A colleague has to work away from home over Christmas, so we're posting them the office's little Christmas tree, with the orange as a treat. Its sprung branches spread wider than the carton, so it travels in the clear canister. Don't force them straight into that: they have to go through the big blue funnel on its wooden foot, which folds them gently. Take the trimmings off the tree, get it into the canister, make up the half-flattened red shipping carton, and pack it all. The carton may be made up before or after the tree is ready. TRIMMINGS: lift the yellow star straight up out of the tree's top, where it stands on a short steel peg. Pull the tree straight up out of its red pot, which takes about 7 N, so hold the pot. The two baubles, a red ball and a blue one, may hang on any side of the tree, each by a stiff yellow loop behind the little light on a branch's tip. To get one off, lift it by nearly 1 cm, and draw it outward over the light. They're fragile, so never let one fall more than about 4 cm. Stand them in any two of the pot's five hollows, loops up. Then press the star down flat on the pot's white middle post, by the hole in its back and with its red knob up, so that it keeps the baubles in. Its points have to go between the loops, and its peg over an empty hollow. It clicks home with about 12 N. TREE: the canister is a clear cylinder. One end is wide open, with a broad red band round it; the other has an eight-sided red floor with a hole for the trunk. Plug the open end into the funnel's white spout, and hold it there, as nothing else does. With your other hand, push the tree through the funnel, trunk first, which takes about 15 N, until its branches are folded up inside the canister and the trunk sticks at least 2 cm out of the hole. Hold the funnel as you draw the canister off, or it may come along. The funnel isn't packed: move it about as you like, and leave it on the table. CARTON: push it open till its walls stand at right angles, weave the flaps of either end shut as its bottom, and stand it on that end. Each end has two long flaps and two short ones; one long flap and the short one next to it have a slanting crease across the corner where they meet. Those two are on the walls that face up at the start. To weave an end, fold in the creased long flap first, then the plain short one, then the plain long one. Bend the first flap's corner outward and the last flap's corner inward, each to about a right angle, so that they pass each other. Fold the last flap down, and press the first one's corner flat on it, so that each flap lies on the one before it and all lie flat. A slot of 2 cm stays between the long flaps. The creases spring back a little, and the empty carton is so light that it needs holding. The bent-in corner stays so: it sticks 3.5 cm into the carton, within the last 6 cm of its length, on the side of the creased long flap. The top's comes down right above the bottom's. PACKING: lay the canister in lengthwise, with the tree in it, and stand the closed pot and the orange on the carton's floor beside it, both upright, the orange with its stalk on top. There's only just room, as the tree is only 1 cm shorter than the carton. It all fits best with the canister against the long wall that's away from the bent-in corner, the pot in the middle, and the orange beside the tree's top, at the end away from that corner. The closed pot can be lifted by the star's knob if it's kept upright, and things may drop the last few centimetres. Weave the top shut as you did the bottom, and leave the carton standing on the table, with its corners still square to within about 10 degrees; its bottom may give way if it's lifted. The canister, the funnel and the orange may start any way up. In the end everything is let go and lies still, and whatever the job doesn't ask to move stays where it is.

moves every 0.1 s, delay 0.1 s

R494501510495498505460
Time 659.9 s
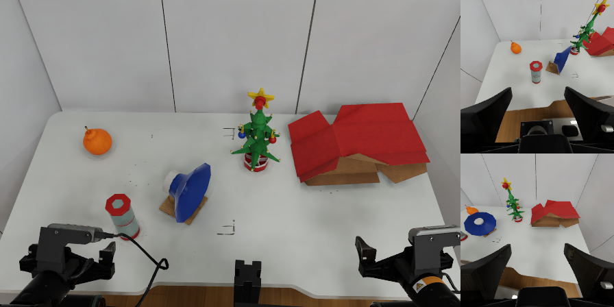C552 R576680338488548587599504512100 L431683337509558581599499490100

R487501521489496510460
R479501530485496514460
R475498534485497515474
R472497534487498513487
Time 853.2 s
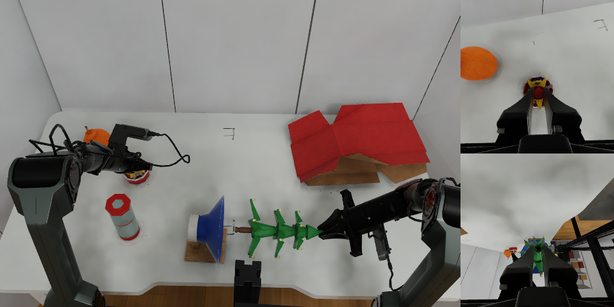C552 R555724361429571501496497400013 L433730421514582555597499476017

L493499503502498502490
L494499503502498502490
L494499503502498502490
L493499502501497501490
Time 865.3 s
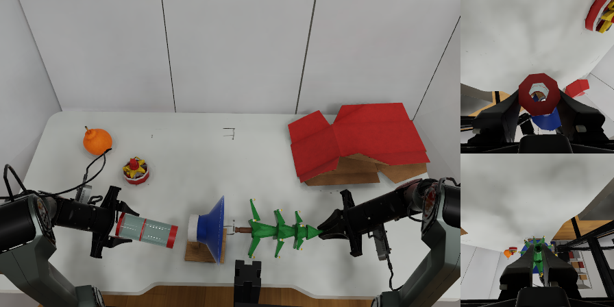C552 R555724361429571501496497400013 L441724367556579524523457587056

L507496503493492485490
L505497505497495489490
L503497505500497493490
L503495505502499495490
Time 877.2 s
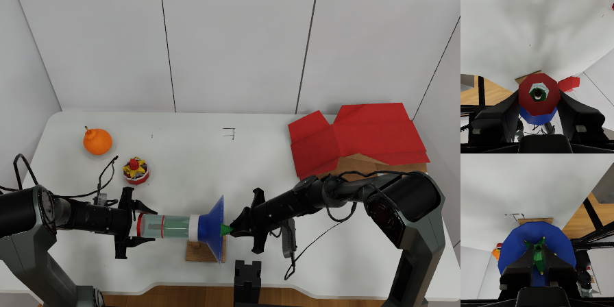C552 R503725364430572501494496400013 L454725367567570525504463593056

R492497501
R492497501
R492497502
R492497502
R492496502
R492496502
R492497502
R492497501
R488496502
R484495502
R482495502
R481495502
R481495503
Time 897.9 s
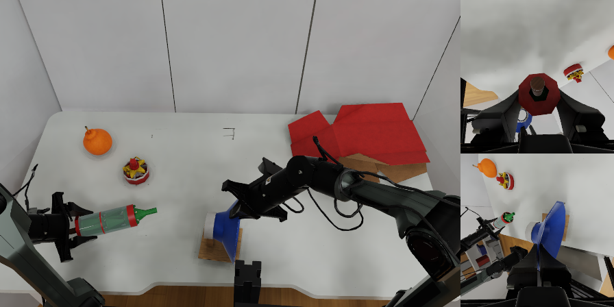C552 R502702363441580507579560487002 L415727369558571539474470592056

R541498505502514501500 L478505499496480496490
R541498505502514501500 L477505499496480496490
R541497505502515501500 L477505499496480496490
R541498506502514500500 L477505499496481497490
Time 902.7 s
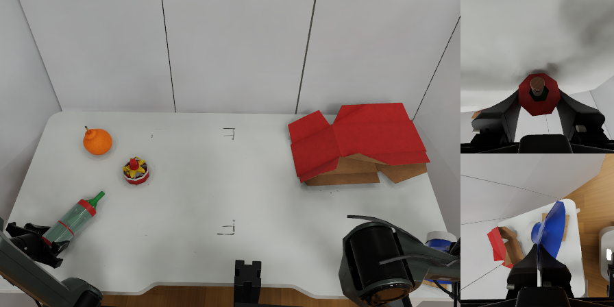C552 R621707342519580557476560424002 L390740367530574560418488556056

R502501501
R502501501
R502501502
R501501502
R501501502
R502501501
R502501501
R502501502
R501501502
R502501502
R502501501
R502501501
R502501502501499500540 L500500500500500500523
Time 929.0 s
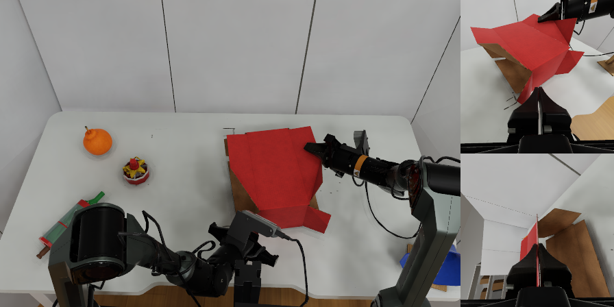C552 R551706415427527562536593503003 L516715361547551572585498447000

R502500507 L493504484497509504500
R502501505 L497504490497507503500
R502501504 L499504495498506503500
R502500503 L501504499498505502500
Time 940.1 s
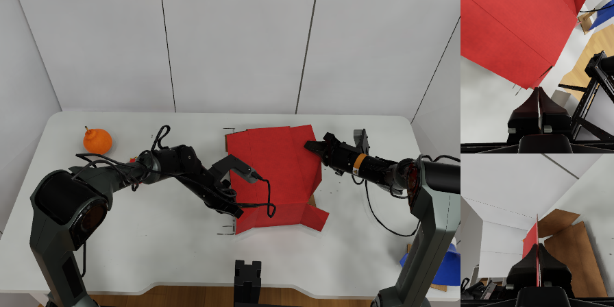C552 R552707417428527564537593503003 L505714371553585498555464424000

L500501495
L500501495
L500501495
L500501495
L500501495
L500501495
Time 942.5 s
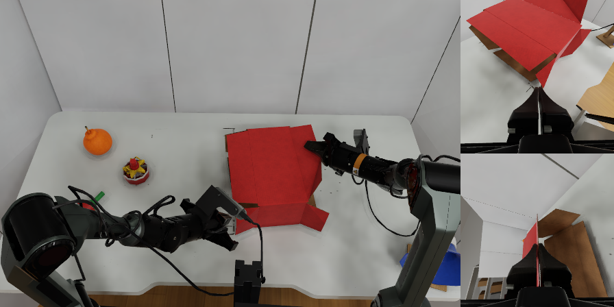C552 R552707417428527564537593503003 L500716368554565553570499429000

L512495505519499483500
L517493507516500482500
L514493505511501486500
L508493500506502491500
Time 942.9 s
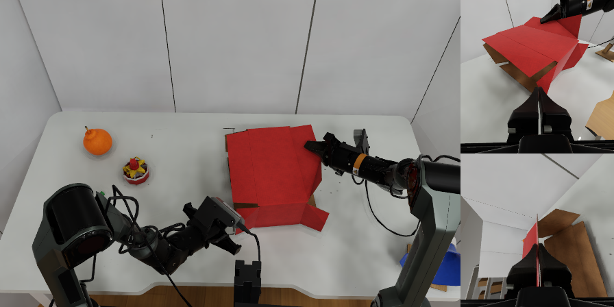C552 R552707417428527564537593503003 L503717371560547565573502431000

L506498501503502496500
L507504504
L507505506
L508502508501501497500
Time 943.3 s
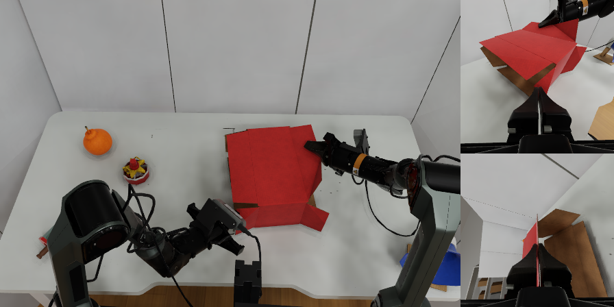C552 R552707417428527564537593503003 L505718372563542566572502430000

L509499508502501497500
L510500507502501497500
L508498504502501497500
L506496502501501497500
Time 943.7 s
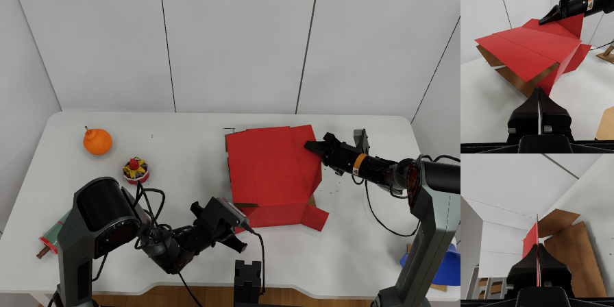C552 R552707417428527564537593503003 L507720375563542566572502431000

L499490496501501497500
L494485491501501497500
L490487495502503497500
L488491501502504497500
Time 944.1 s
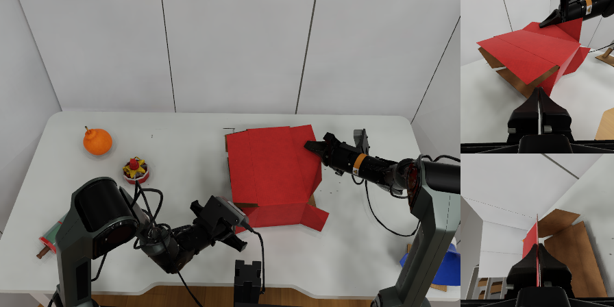C552 R552707417428527564537593503003 L506718375563540566572501430000

L490494504503505497500
L493493504503505496500
L496493501503504496500
L499495501502504496500
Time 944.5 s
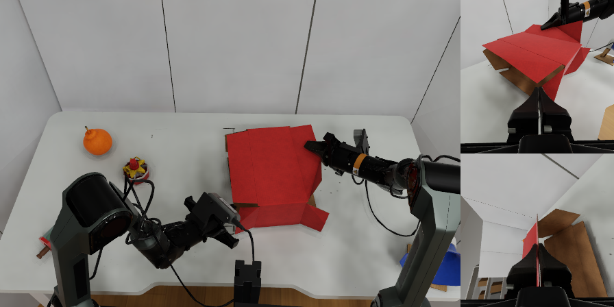C552 R552707417428527564537593503003 L503717377566538565569502428000

L501498502502505496500
L503499503501505496500
L504498502501504496500
L504495500501503496500
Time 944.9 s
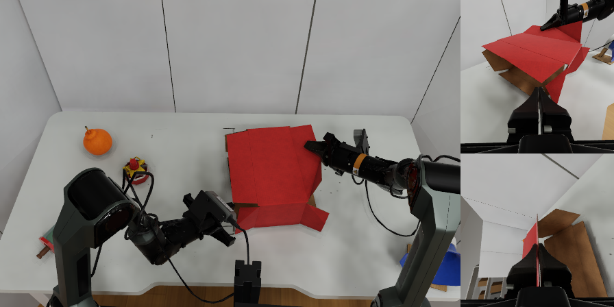C552 R552707417428527564537593503003 L502718378568537563567502426000

L504494499502502496500
L504493499502502497500
L503494499501501497500
L503494499501501497500
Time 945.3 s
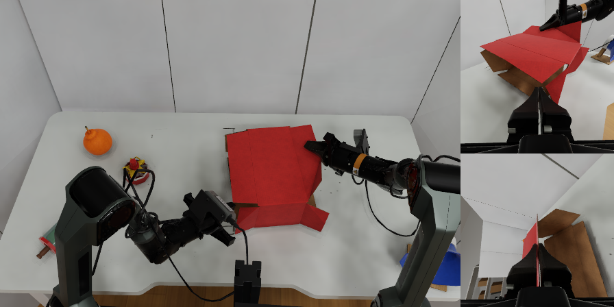C552 R552707417428527564537593503003 L503718379570537562566501425000

L503494499501501497500
L503494499501501497500
L503494499501501497500
L503494499501501497500
L503495499
L502496499
L501497500
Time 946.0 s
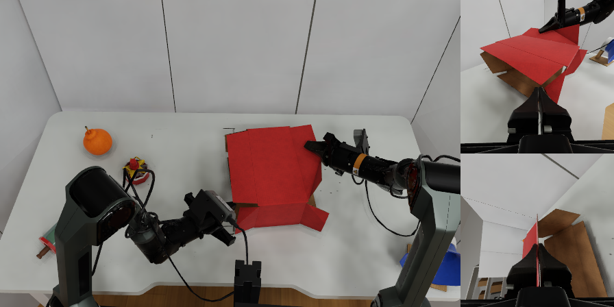C552 R552707417428527564537593503003 L503717379571535562566500424000

hold
hold
L503497504
L505495508
L504491507
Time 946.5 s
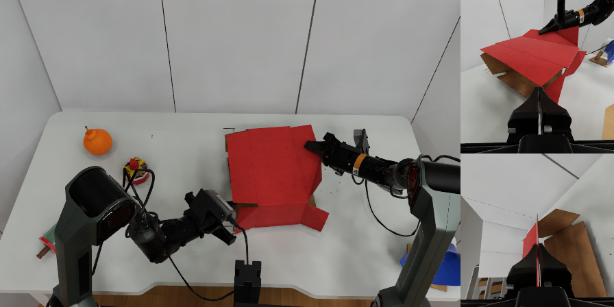C552 R552707417428527564537593503003 L504717379571534562565500424000

L501488504
L501483502
L503480503
L503480503
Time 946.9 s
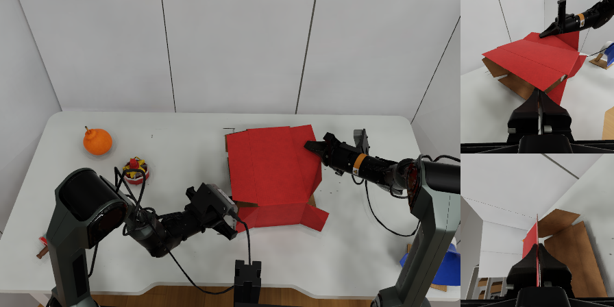C552 R552707417428527564537593503003 L504713381571535561565500424000

L503481502
L502481500
L501481499
L504482501498501502500
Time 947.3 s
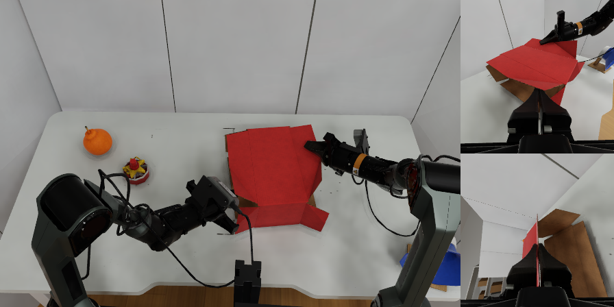C552 R552707417428527564537593503003 L505708382571534562566500424000

L507482503497502504500
L511484506495502506500
L513487507495502507500
L514491508494502508500
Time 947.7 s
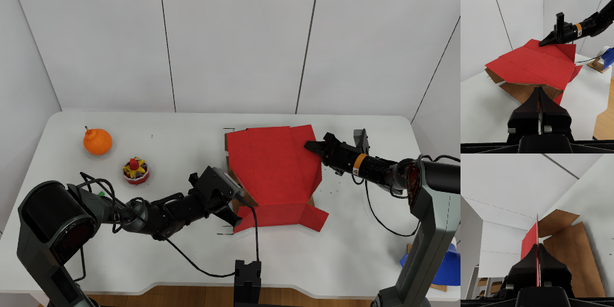C552 R552707417428527564537593503003 L507704382570540559565500424000

L515493508493503508500
L515497507493503508500
L515501507493502508500
L509504504496501506500
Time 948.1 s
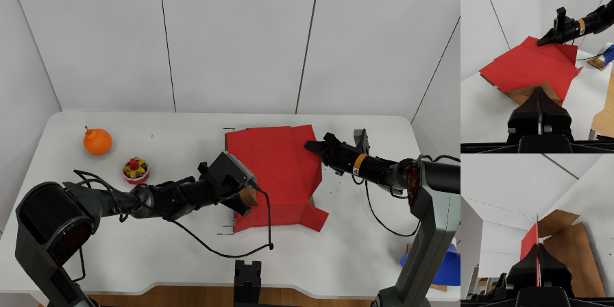C552 R552707417428527564537593503003 L512701386567551554562500422000

L504506501497501504500
L494503494502500498500
L486500489505499493500
L479500485507498493500
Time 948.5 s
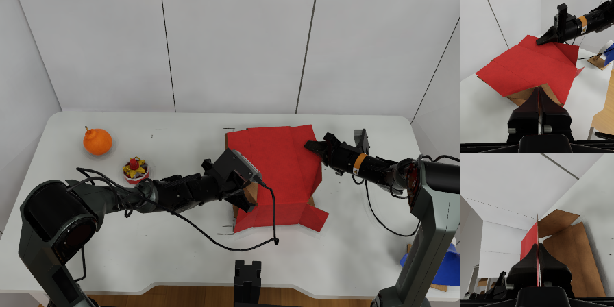C552 R552707417428527564537593503003 L513702386567552553562500421000

L477497485506497493500
L483487503506499493500
L488478519506500493500
L492479532505502494500
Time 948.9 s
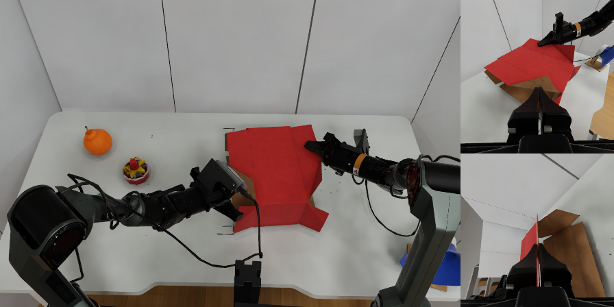C552 R552707417428527564537593503003 L507701383570545556563500422000

L496482537504503495500
L499489528502503497500
L499497528500504499500
L499500530500504500500
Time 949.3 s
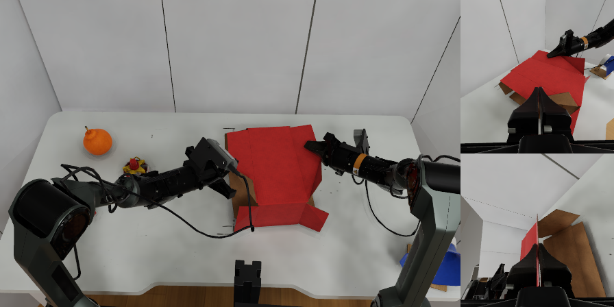C552 R552707417428527564537593503003 L504695395573537558562500422000

L500501526500504500500
L501502523499504500500
L502503521499504500500
L503504519499504501500
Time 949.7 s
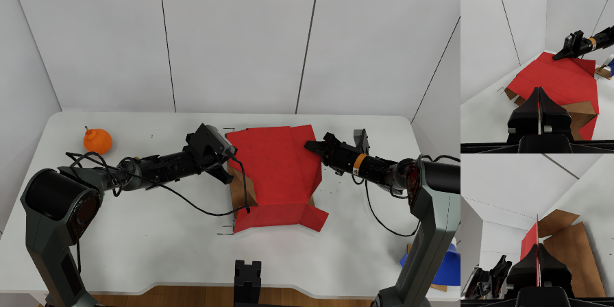C552 R552707417428527564537593503003 L504695404575537555559500419000

L502504515500503501500
L501503512500503501500
L502504509
L504504507499503500500
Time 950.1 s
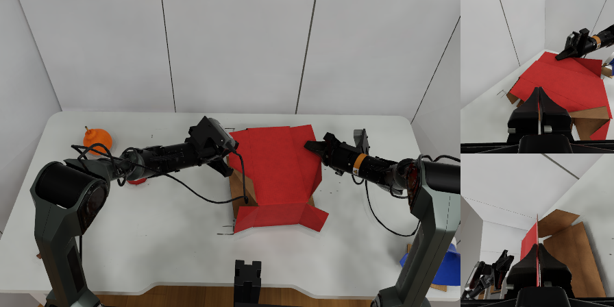C552 R552707417428527564537593503003 L505696410577538551555501417000

L505505506499503501500
L505505505499503501500
L505505505499503501500
L504504504
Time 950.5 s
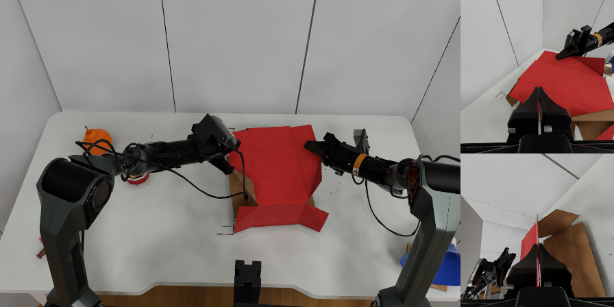C552 R552707417428527564537593503003 L506698412578540548552501415000

L502502503
hold
hold
hold
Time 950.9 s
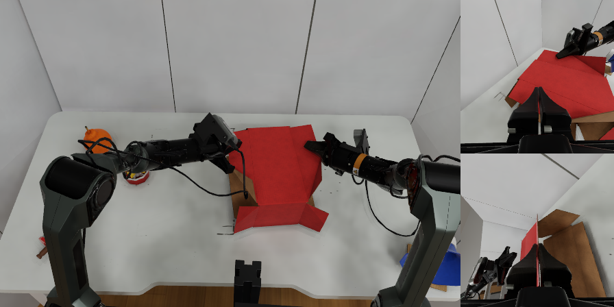C552 R552707417428527564537593503003 L507699413579540547551501414000

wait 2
L497505503
L494510506
L491513509
L490514510
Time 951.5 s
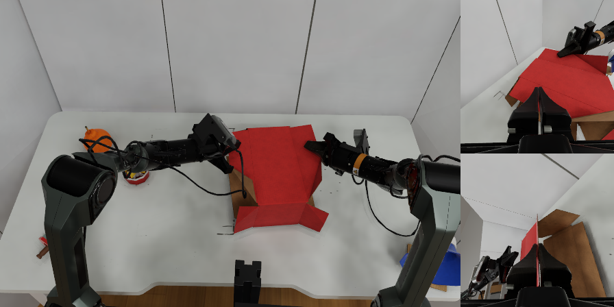C552 R552707417428527564537593503003 L506700414579540547551499414000

L492517507503502501500
L493520503505504501500
L498522501506505501500
L502524501506506501500
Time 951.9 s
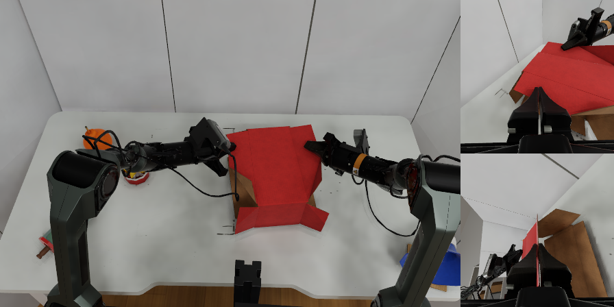C552 R552707417428527564537593503003 L504707416580540545548502413000

L507526500505505502500
L511526501505505503500
L515522502505505503500
L520519501506506503500
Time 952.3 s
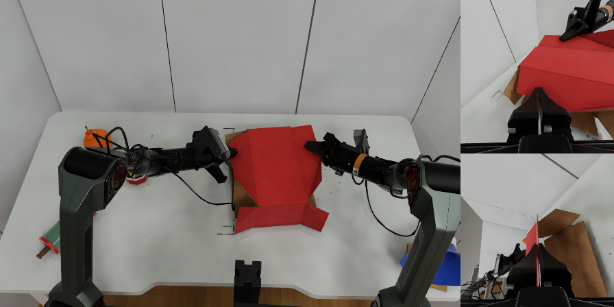C552 R552707417428527564537593502003 L505713417582538543544507410000

L525514500506507502500
L528510500507508502500
L520505499505506501500
L513502497503504501500
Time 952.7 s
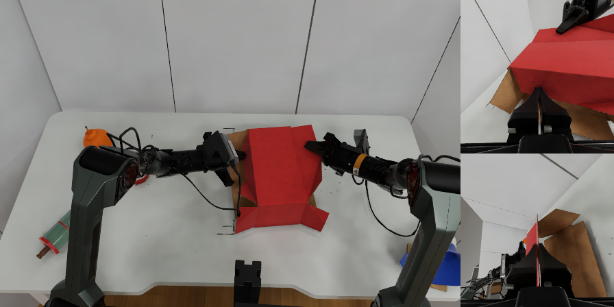C552 R552707417428527564537593502003 L511719418584537539537514408000

R498499499 L499500493500501500500
R498499499 L489499492499499500500
R498499499 L477501497496496500500
L466502506494494499500
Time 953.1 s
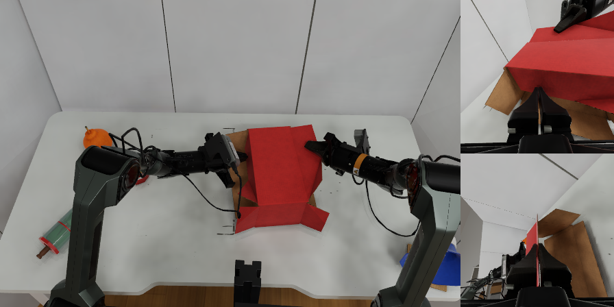C552 R552707417428527564537593502003 L511719417584538539536514408000

L468501509494493499500
L470504514494493498500
L472506518494494498500
L478505516495495498500
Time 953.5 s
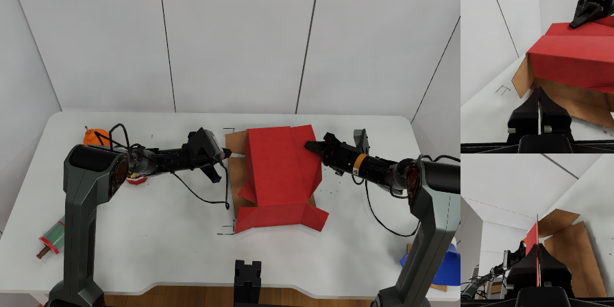C552 R552707417428527564537593503003 L500720422581539544544507411000

L480508522495496497500
L481510528496496497500
L486509525497497497500
L495509523498499497500
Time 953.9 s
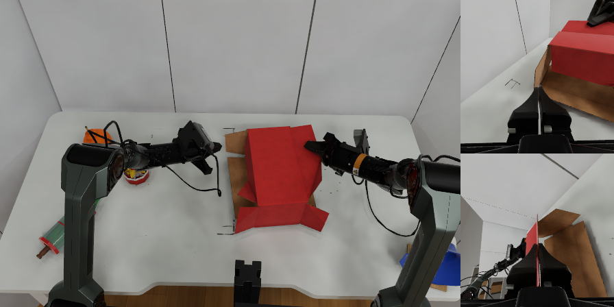C552 R552707417428527564537593503003 L493723430580539546549502413000

L503508521
L508508519500501497500
L508507516
L506504509
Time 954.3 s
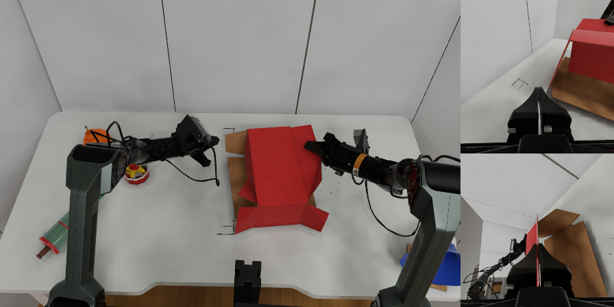C552 R552707417428527564537593503003 L492726439580536547551499414000

L508502505500502499500
L510501503501503499500
L512501502501503499500
L513502501
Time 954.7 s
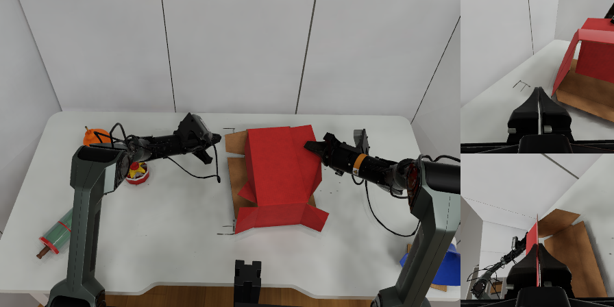C552 R552707417428527564537593503003 L493727441581535546550499413000

L513502500501502500500
L512501501501502500500
L511501501501502500500
L508501500
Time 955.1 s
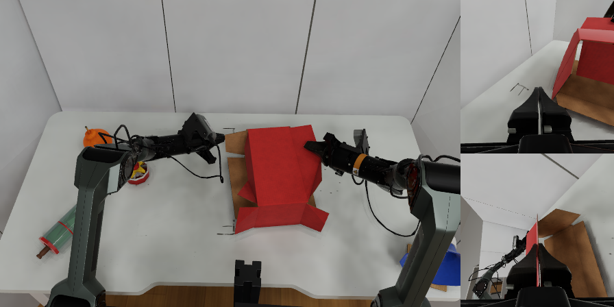C552 R552707417428527564537593503003 L497728442583534545548500412000

L505501499
L504500499
L504500499
L503500498
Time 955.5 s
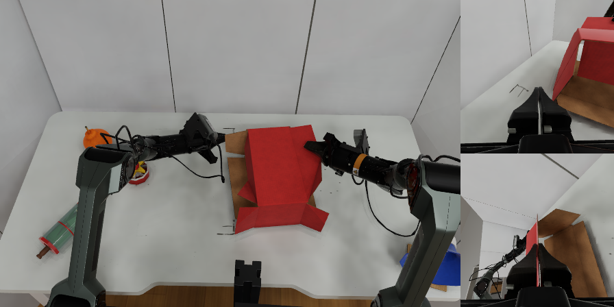C552 R552707417428527564537593503003 L498728443583534545547500412000

L503500498
L503500498
L503500498
L503500498
L503500498
L503500498
L502500499
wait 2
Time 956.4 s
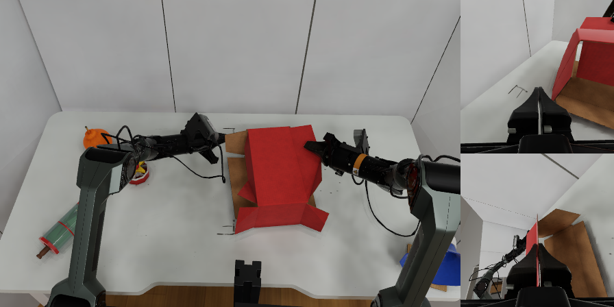C552 R552707417428527564537593503003 L498728442583534544547500412000

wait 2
L502501497
L504503494
L505504491
L505503490501499500500
L504502487
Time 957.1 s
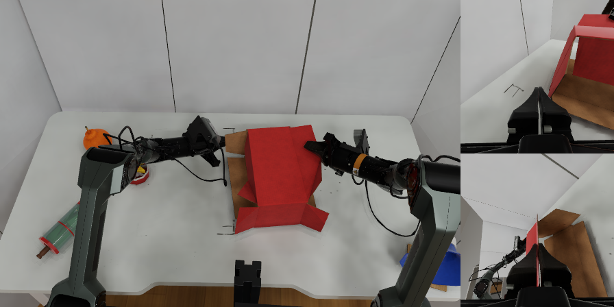C552 R552707417428527564537593503003 L500730440583535543546499411000

L503502483
L504501480
L507501478
L511500478
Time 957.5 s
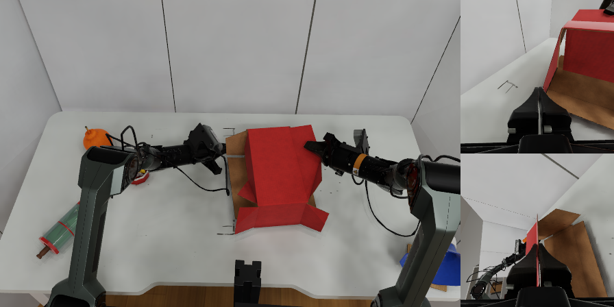C552 R552707417428527564537593503003 L501732435582535544548499412000

L513499478
L516498480
L518498482
L521497485
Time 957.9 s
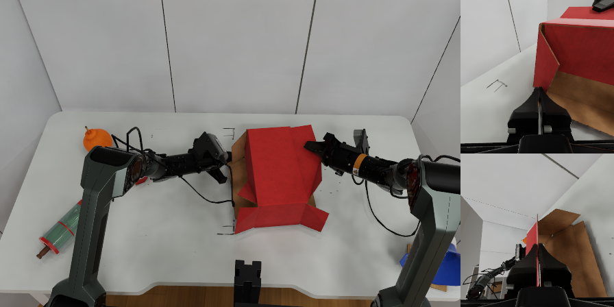C552 R551707417428527564537593503003 L505733428582535544548499412000

L523497488
L525497492
L525497496
L520497497
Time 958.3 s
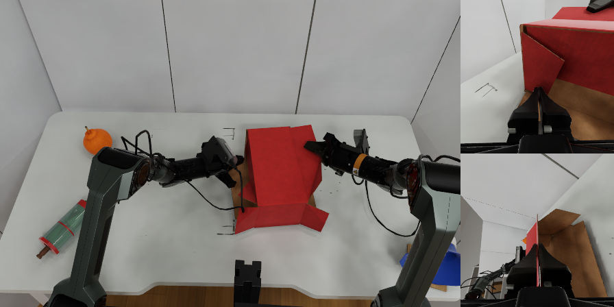C552 R552707417428527564537593503003 L511733426582535545548499412000

L514497497
L504497497
L497497496501503499500
L493497495
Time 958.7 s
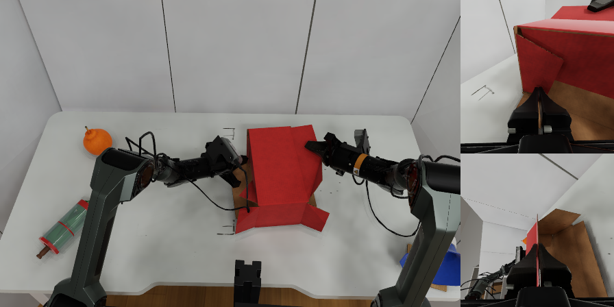C552 R552707417428527564537593502003 L513733426582535545549500413000

L489497494
L486495508497502500500
L485491522494502501500
L493490534495502502500
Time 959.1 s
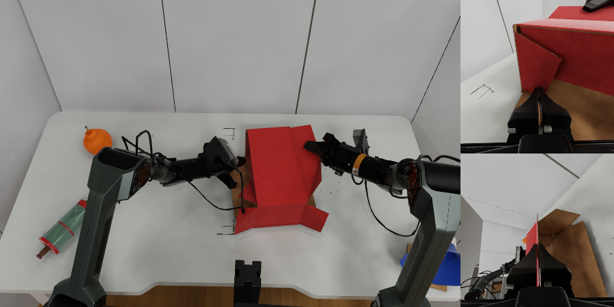C552 R551707417428527563537593503003 L511733424583535543546499411000

L498494538496502504500
L500501528497501504500
L505506521498501504500
L507507518
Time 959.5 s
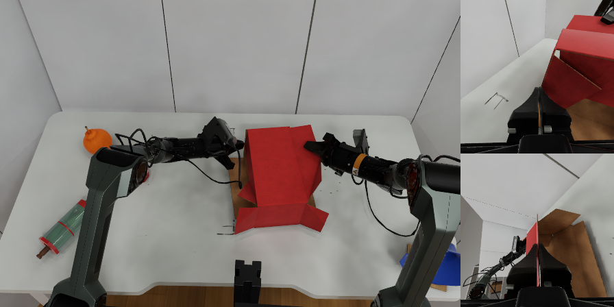C552 R551707417428527563537593503003 L511728436584538538543497410000

L508507518500500502500
L508506514501500502500
L505504510
L505504508
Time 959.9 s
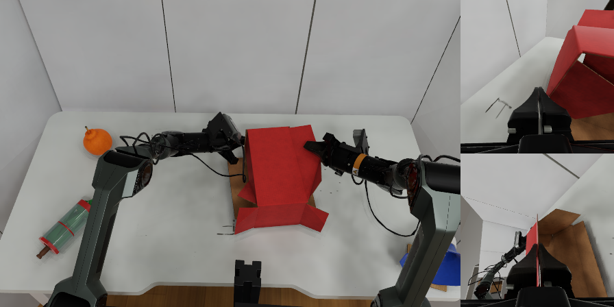C552 R551707417428527563537593503003 L513730441584540537542498409000

L505504507501500501500
L506504507
L506505507501500502500
L506505507
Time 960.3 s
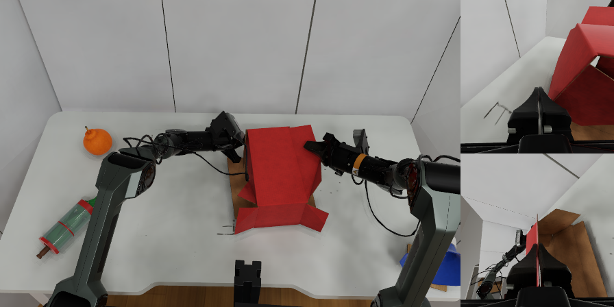C552 R551707417428527563537593503003 L516731443584540537541499409000

L504504506501500501500
L501503504
L500502503
L500501503
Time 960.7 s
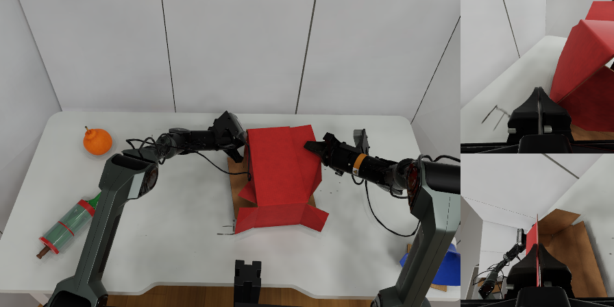C552 R551707417428527564537593503003 L517732444584540536540500408000

L499500503
L499500502
L499500502
L499500502
L499500502
L499501502
L500500502
L499500502
L499500502
L499500502
L499500502
L499500502
L499501499
L499501496
L499502493
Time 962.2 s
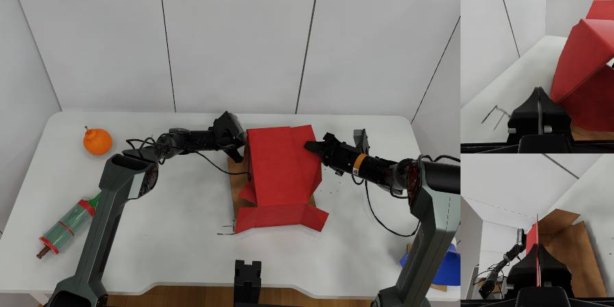C552 R551707417428527564537593503003 L517732444584540536540500408000

L499501491
L500499490
L501498489
L501498488
